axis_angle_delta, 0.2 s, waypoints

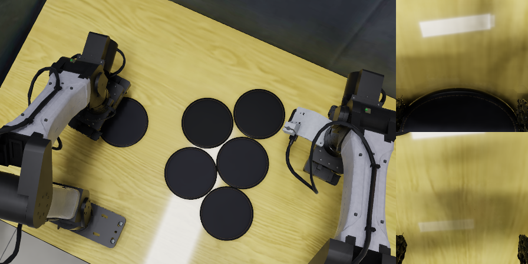R 315 -188 95, 1 0 -100, 100 -5 1, 94. L 225 270 14, 0 0 -100, 100 -10 0, 94. Camera 62 -20 1059, 19 8 -98, 40 -92 0

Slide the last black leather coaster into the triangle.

right rotation: 0.50 0.86 0.09 0.1
left position: 0.3 -3.3 0.1; rotation: -0.13 0.00 0.99 3.5
